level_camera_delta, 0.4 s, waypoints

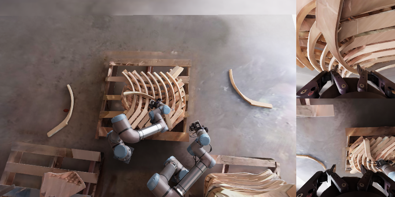R 385 1805 325, 3 86 51, -99 -3 10, 87. L -4 2040 621, -41 76 50, -78 -1 -62, 69. Camera 2353, -2 95 31, 100 3 0

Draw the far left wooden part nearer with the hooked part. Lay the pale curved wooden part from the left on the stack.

R395580609509464500500 L334508512487522492515
